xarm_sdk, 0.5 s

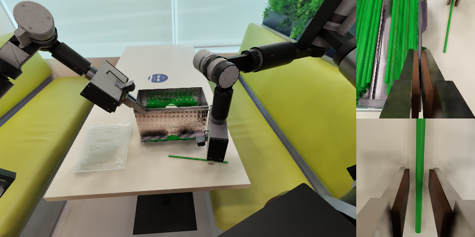R 392 -271 14, 0 0 -100, 82 -57 0, 14. L 559 -110 155, -26 -62 -74, -92 38 0, 2. Base. Head -27 40. Camera 127 -28 469, 70 -33 -63, -44 -90 -1
right.set_servo_cartesian([392.3, -271.0, 13.5, -179.9, -0.1, 55.5])
right.set_gripper_position(165)
left.set_servo_cartesian([559.1, -110.4, 155.0, 180.0, -42.1, -112.4])
left.set_gripper_position(22)
base.move(0.0, 0.0, 0.0)
head.move(-26.5, 39.8)

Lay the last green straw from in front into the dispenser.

right.set_servo_cartesian([392.0, -271.1, 13.1, -179.9, 0.0, 55.8])
right.set_gripper_position(0)
left.set_servo_cartesian([559.2, -110.4, 155.0, 180.0, -42.1, -112.3])
left.set_gripper_position(0)
base.move(-0.3, -0.1, 0.0)
head.move(-26.5, 39.7)
